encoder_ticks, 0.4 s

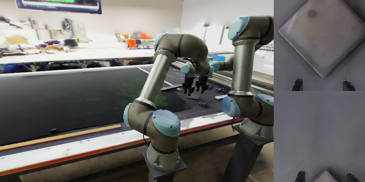R joints 68 -72 114 -132 -87 -113, 534 -360 46, 0 5 -100, -100 -4 0, 52. L joints 35 -49 77 -122 -92 -146, 530 -218 44, 0 -5 -100, -100 -4 0, 50. Camera -398 555 553, 88 -27 -40, -29 -96 0
2826,1231,3347,546,1055,758,52,2452,1495,2929,665,1006,383,50

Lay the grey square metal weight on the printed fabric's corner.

2827,1234,3349,546,1057,758,52,2452,1495,2930,665,1006,382,50
